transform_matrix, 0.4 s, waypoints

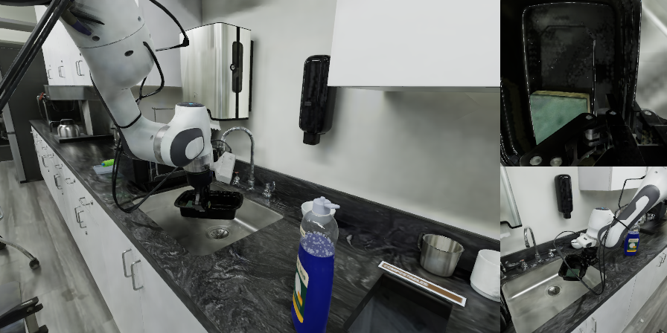R 640 141 72, 20 15 -97, -71 -65 -25, 13. Camera 231 -472 437, 68 68 -28, 72 -70 3
matrix: 0.670 -0.715 0.199 0.640 -0.742 -0.653 0.154 0.141 0.019 -0.251 -0.968 0.072; gripper: 0.013

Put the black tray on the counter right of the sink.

matrix: 0.693 -0.701 0.168 0.628 -0.721 -0.672 0.171 0.143 -0.007 -0.239 -0.971 0.080; gripper: 0.000
